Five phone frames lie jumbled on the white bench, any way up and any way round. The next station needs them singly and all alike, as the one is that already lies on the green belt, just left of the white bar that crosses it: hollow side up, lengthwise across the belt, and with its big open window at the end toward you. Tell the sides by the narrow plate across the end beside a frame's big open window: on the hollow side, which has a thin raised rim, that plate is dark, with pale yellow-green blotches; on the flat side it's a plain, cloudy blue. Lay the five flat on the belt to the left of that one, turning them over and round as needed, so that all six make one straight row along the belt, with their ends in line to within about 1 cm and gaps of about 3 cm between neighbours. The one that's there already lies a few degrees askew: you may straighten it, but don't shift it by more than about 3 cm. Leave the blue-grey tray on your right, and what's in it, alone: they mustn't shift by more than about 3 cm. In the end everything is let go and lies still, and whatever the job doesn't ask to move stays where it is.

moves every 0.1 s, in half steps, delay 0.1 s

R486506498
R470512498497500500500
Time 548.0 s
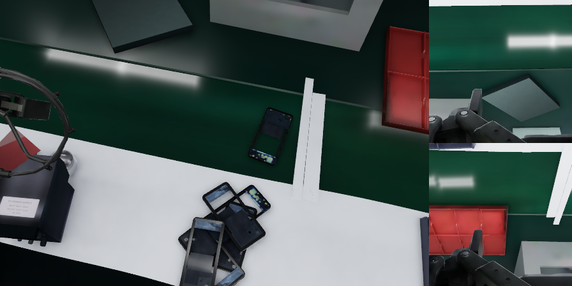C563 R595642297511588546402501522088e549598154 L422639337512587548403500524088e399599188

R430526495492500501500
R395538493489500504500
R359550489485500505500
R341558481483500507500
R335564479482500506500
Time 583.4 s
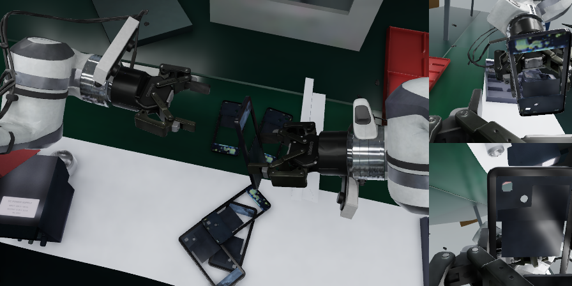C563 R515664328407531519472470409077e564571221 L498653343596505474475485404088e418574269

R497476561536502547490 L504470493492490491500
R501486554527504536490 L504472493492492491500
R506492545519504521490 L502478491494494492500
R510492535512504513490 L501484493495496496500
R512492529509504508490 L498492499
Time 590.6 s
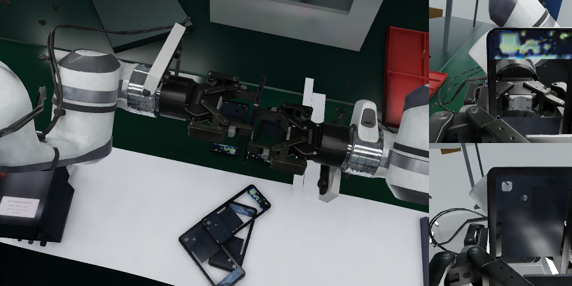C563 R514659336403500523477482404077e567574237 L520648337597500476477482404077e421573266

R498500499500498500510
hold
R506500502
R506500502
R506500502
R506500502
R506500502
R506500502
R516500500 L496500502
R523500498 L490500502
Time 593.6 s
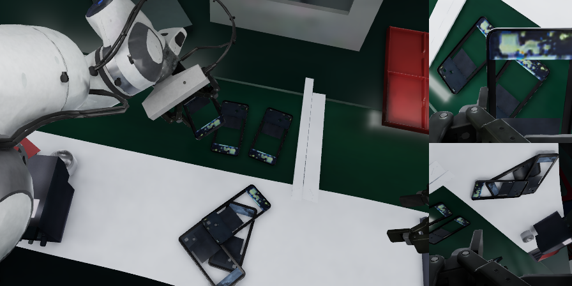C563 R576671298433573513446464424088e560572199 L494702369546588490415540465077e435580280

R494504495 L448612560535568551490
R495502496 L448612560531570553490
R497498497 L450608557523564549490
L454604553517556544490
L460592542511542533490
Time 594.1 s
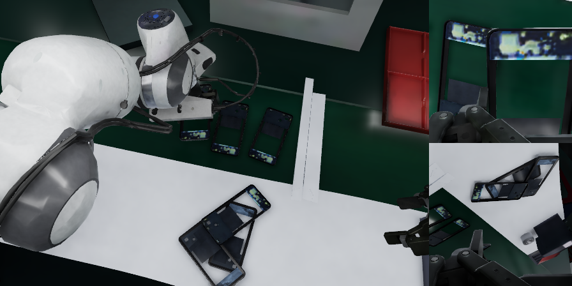C563 R575672297434574513446465424088e559572198 L488723377515599497401515506077e446589288

L463580534509530523490
L466556524505522515490
L469538518504516511490
L473516513502514510490
L475504510502512507490
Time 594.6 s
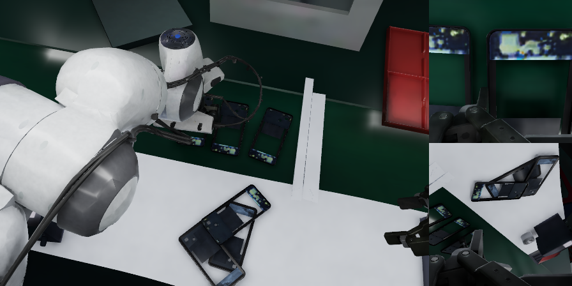C563 R575672297434574513446465424088e559572198 L486737381505600500402505517077e453598294

L477498509502512507490
L475498507500510506490
L473498506500510506490
L473498506500510506490
L475498505500510506490
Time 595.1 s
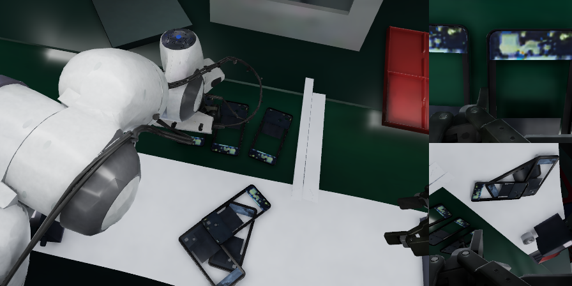C563 R575672297434574513445465424088e559572198 L486737382505600500402504519077e454598295

L482498503499506504490
L489500498
L495500496
L500504494
L500508494
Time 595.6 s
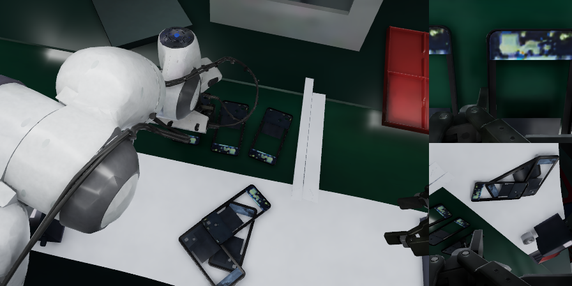C563 R575672297434574513445465424088e559572198 L483737383502600501403502522077e453598295

L500514497
L500518497
L501520498
L504518501
L506514502
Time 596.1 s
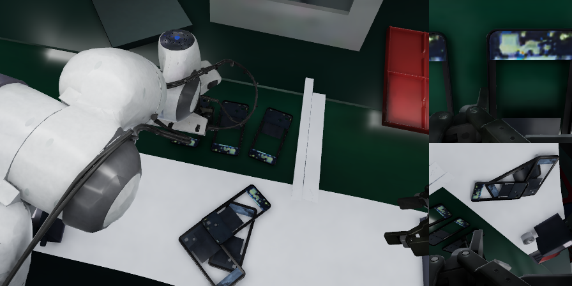C563 R575672297434574513445465424088e559572198 L482739382501600499403502523077e454599296

L509510505
L510506506
L510504506
L510504506
L510504506
L510504506
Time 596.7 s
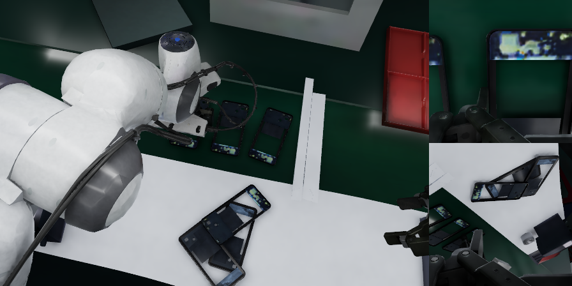C563 R575672297434574513446465424088e559572198 L482740381501600499403501523077e454600296

L509504505
L506504502
L504502501
hold
hold
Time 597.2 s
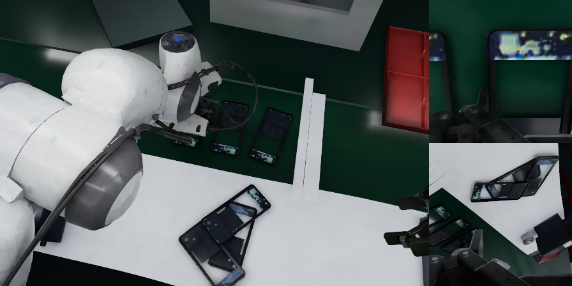C563 R575672297434574513446464424088e559572198 L483740382502600500403502523077e454600296

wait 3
L501502498500498500514
L501502498500500500512
L501502498500500500512
L501502498500500500507
hold
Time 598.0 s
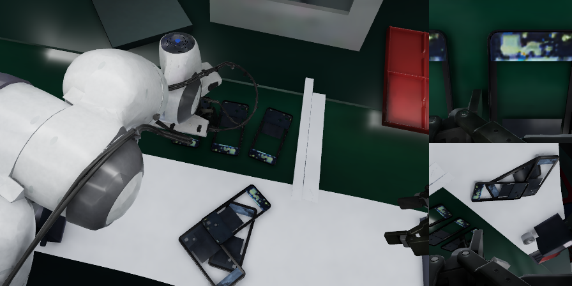C563 R575672297434574513445465424088e559572198 L483741382502600500403502522088e454600297

L499494502
L499494502
L497494500
L498494499
L497496497
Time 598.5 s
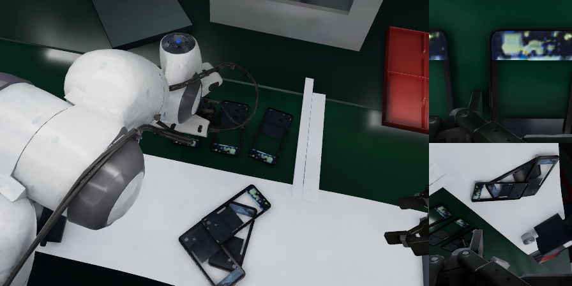C563 R575672297434574513445465424088e559572198 L483741382502600500403502522088e454600297

L497496497
L497488497
L497480497
L500464494500506500500
L501450490499512502500
L504446477499532502500
L506446466499548504500
L508454451500566506500
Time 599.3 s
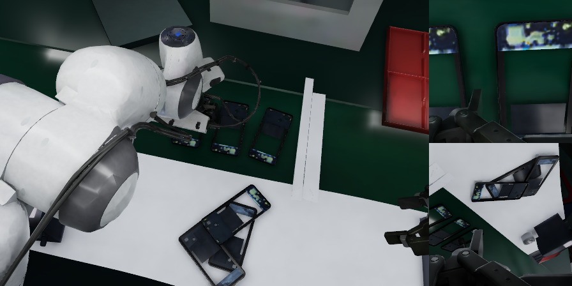C563 R575672297434574513446465424088e559572198 L485736383504600501405504530088e453598295

L511462438499576507500
L512468431498582506500
L511468430498586506500
L510468434499586504500
L505468436499586504500
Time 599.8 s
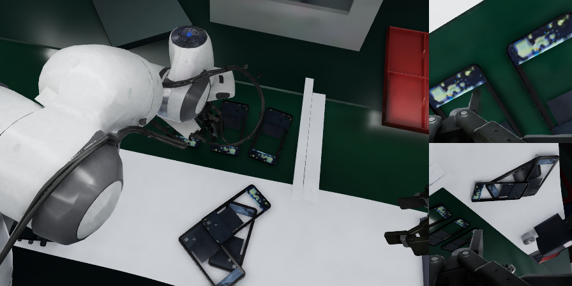C563 R575672297434574513446465424088e559572198 L491730376503600500430502571088e450593291

L505470436499588504500
L505470436499588504500
L507470437499588504500
L506472439500586503500
L506472441500586503500
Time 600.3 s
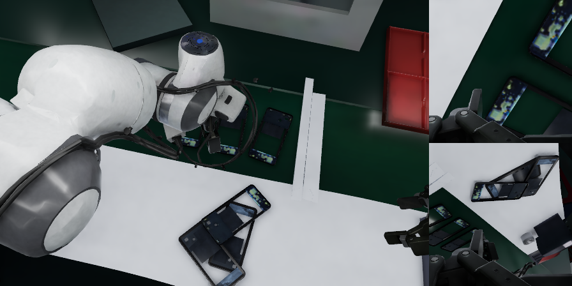C563 R575672297434574513446465424088e559572198 L496726367503600498478503598088e446589288

L504474440500588503500
L504474440502588504500
L504474440502588504500
L504474440502588504500
L504474443500588506500
